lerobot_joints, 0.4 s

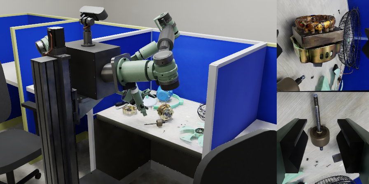R joints 16 105 -16 -104 74 79 2, 302 -63 119, 46 -1 -89, 60 74 30, 29. L joints 69 104 -42 -107 -154 -72 58, 442 -7 116, 78 -41 -47, 37 -31 88, 74. Camera -1035 -1150 871, 72 61 -34, 65 -76 0
{"right_j1.pos": 16.4, "right_j2.pos": 104.9, "right_j3.pos": -15.9, "right_j4.pos": -104.0, "right_j5.pos": 74.1, "right_j6.pos": 79.3, "right_j7.pos": 1.5, "right_grip.pos": 39, "left_j1.pos": 68.9, "left_j2.pos": 104.2, "left_j3.pos": -42.4, "left_j4.pos": -107.2, "left_j5.pos": -153.8, "left_j6.pos": -72.3, "left_j7.pos": 57.5, "left_grip.pos": 98}

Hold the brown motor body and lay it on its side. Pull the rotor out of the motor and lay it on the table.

{"done": true}
